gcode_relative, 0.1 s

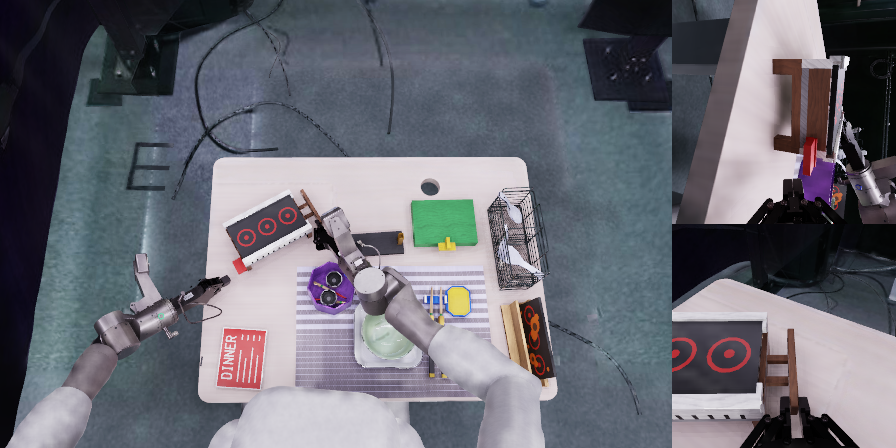R 534 3 47, 76 44 -48, 50 -87 0, 8. L 397 220 41, 55 -76 -35, 20 -29 94, 0. Camera 74 -17 1281, 35 -1 -94, -1 -100 1

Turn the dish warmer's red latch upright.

T1 G91 G1 X0.0 Y0.0 Z0.0 A0.0 B0.0 C0.0 S0.0
T2 G91 G1 X0.7 Y0.2 Z0.3
